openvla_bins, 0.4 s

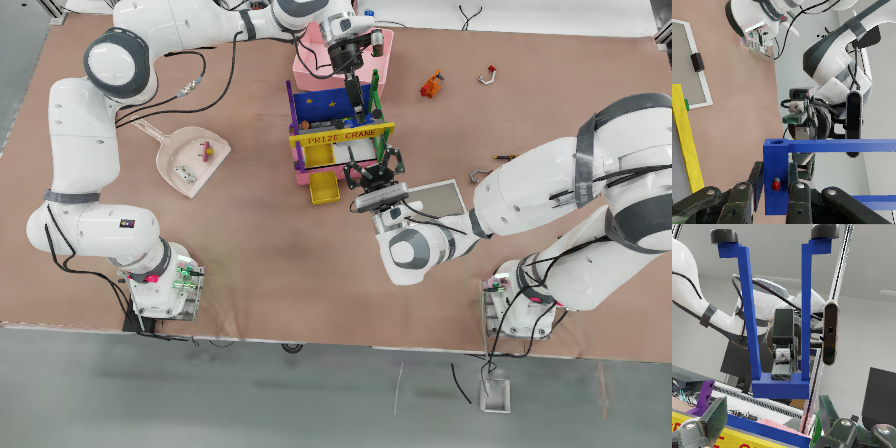R 73 -200 874, -28 -96 8, 94 -29 -18, 75. L 60 -260 876, 26 95 20, -12 23 -97, 20. Camera 1090, 1 -32 -95

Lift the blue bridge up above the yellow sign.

128 128 129 128 128 128 228 128 128 128 128 128 128 0
